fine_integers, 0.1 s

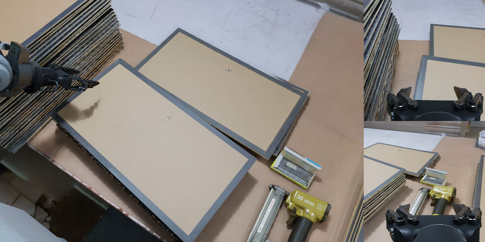R 296 -445 199, 76 31 -57, 39 -92 1, 89. L 453 316 168, 70 -10 -70, -4 -99 11, 89. Camera 178 -203 823, 41 25 -88, 54 -84 0
29627,-44523,19942,-25838,-5263,-13551,8940,45347,31594,16793,28004,63,11544,8940

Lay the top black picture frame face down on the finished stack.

29569,-43451,19745,-25702,-5615,-13262,8940,45357,31608,16831,27992,60,11565,8940
